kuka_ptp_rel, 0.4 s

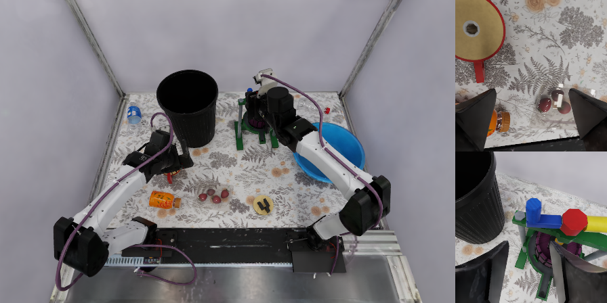R joints 33 84 77 -10 10 3, 405 -74 319, 89 36 -28, 38 -92 1, 52. L joints -23 63 49 -40 -4 -33, 251 197 149, 58 -16 -80, 12 -95 27, 88. Camera -177 8 961, 51 1 -86, 1 -100 -1

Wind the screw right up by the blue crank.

R: PTP_REL {A1 0.16, A2 0.18, A3 0.22, A4 -0.04, A5 0.24, A6 -0.03}
R: GRIP(51.6)
